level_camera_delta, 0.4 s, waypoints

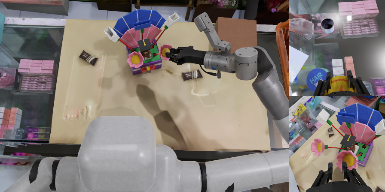R 84 766 400, -77 50 40, 61 36 71, 21. L -681 1024 258, 4 79 62, 100 0 -7, 35. Camera 1040, -1 95 31, 100 1 0

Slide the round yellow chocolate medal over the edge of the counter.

R500501500500500500501 L498501474501499500499
